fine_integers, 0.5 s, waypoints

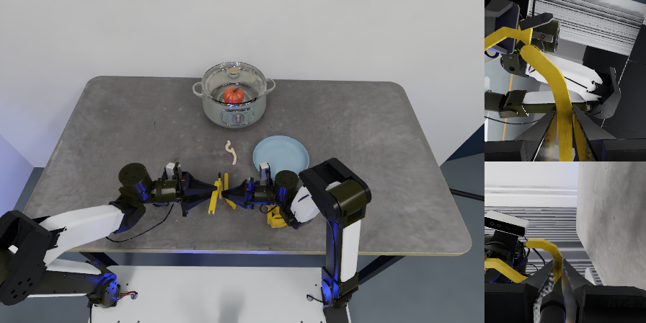R 253 -4 105, 5 100 -5, -2 -5 -100, 5. L 200 20 218, 2 -100 0, 26 1 96, 12. Camera -151 -42 852, 57 -1 -82, 0 -100 2
25304,-421,10456,-16182,559,-229,543,20004,2001,21839,15534,2277,-1931,1168

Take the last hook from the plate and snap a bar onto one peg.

25040,-341,10630,-16162,382,-201,0,20214,2006,21133,15643,2418,-2029,0
